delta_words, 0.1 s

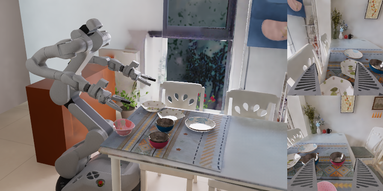R -110 633 1545, 89 35 -30, -32 0 -95, 119. L 64 634 2024, 89 34 -32, -33 -3 -94, 119. Camera 856, 0 34 94, 100 0 0

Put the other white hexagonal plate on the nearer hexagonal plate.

L left 1 down 7 near 7 tipaway 3 cw 2 tipright 1 close 17
